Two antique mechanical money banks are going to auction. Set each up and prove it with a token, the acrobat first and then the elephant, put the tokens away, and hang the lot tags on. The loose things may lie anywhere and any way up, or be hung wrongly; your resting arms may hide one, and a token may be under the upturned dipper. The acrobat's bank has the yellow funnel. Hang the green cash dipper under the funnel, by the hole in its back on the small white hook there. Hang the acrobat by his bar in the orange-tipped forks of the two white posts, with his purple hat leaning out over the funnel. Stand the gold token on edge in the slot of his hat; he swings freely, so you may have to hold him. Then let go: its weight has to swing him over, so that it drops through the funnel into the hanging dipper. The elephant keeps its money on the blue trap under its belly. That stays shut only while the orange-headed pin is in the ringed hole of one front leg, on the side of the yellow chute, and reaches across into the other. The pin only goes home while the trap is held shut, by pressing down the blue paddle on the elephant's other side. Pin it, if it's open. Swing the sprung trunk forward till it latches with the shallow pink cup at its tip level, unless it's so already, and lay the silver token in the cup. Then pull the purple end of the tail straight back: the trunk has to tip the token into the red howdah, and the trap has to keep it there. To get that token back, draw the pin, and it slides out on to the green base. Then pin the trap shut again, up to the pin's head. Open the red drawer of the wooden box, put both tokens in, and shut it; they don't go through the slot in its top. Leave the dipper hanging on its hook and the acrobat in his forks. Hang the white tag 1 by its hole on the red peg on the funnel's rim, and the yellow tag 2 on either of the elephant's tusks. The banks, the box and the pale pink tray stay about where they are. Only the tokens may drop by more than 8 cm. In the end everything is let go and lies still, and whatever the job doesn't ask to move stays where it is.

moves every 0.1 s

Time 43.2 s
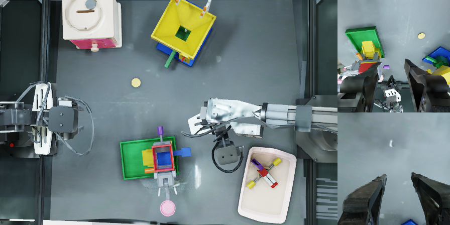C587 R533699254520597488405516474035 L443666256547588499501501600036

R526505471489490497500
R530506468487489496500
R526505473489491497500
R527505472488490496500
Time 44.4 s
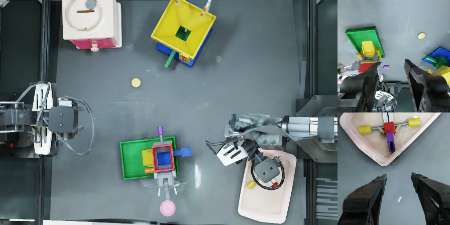C587 R552701233531588465419505442035 L443666256547588499501501600036

R517504486494495496500
R517504487495496496500
R515504488496496497500
R514504489496497497500
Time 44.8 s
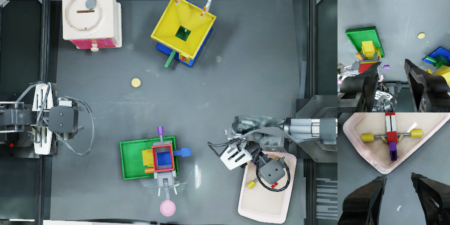C587 R555701230533586462422503438035 L443666256547588499501501600036

R514504489496496496500
R514504489496496496500
R513504491497497496500
R511504493498498496500
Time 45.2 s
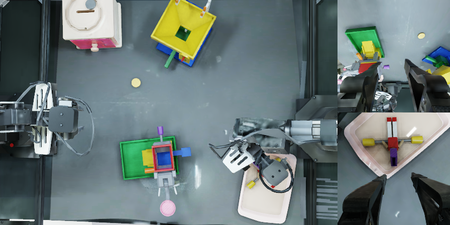C587 R557701228535585460424501436035 L443666256547588499501501600036

R510504495498499497500
R509504495499499497500
R508503495499499497500
R508503496499499497500
R508504496499499496500
R508503496499500497500
R508504496499500497500
R508504496499499496500
R508504496499499496500
R508504496499499497500
R508504496499499497500
R508504496499500497500
R514513492
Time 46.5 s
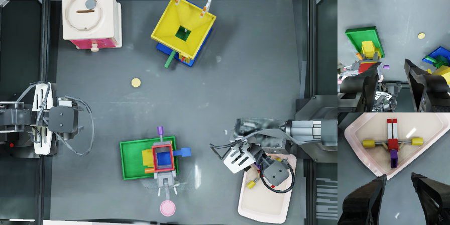C587 R557702228535585460424501436035 L443666256547588499501501600036

R518521488
R520524486499499498500
R517518489499499497500
R516517491499499497500
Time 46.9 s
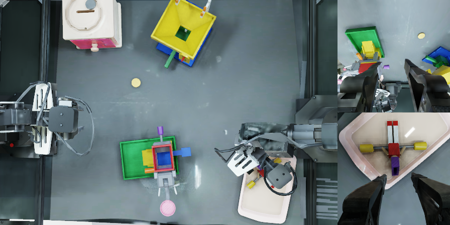C587 R560706225533585459424499436035 L443666256547588499501501600036

R515517492500499496500
R516517491500499496500
R515515492500499495500
R513514493499499495500
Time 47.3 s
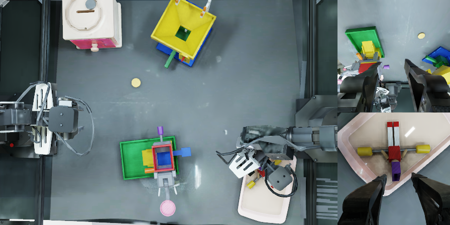C587 R562710223533585460424499435035 L443666256547588499501501600036

R513513494499500495500
R513513494499500496500
R510509496500499496500
R508506498500499495500
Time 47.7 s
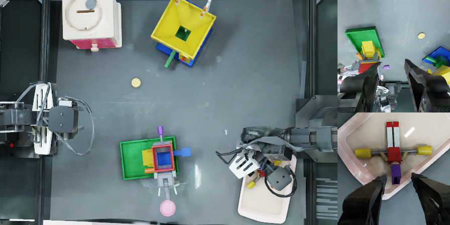C587 R562712223533585459424499435035 L443666256547588499501501600036

R508504498500499495500
R506504498500499496500
R507505497499500496500
R507504497499500496500
R507505498500500496500
R507504498500500497500
R507504498500500497500
R507505498500500496500
R507504497499500496500
R507504497499500497500
R507504498500500496500
R507505498500500496500
R507504498500499497500
R510506497500499497500
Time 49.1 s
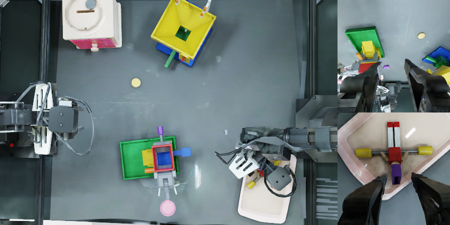C587 R562712223534585460424499435035 L443666256547588499501501600036

R512508496500499497500
R514508495500500496500
R514507495499500496500
R512505496499499496500
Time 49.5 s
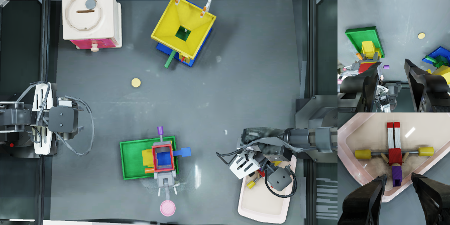C587 R563713222533585460424499435035 L443666256547588499501501600036

R508503498499499496500
R504500500500499496500
R504501500500500496500
R504502499500500497500
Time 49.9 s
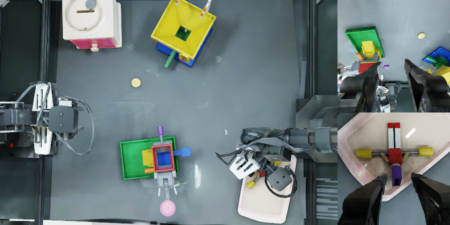C587 R562712222534585460424499434035 L443666256547588499501501600036

R506503498500500496500
R506503498500500496500
R506503498499500496500
R506504499500500497500
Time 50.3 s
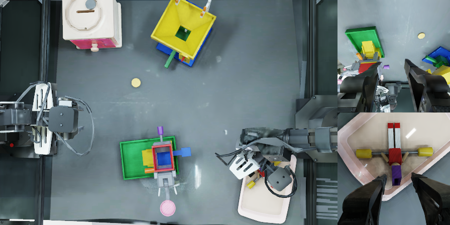C587 R562712222534585460425499434035 L443666256547588499501501600036

R506504499500501497500
R506504499500501497500
R506504498500500496500
R507504498499500496500
R506504498500500496500
R507504499500501497500
R507504499500500497500
R507504499500500496500
R507504498500500496500
R507504498499500496500
R507504498499500496500
R506504498500501497500
R509506498500501497500
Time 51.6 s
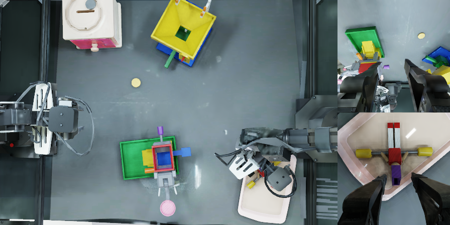C587 R562712222534585460424499434035 L443666256547588499501501600036

R511508497500500497500
R514508497499500496500
R514507497499500496500
R512506498500500496500
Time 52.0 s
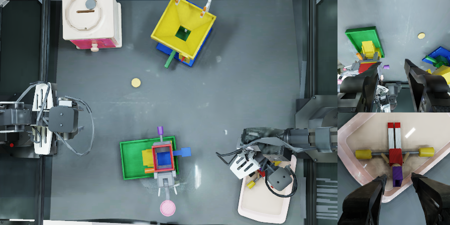C587 R563713222533585460424499435035 L443666256547588499501501600036

R507502499500500496500
R504500500500500496500
R503500499500500496500
R504501499500500497500
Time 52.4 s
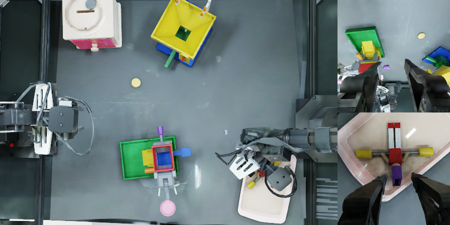C587 R563712222534585460424499434035 L443666256547588499501501600036

R505503498500500497500
R506503498499500497500
R506503498499500497500
R506503498500500496500
R506503499500501496500
R506503498500500497500
R506504498500501497500
R505504498500501497500
R506504499500500497500
R507504498499500496500
R507504498499500496500
R506503498500501496500
R506504499500501497500
R506504499500500497500
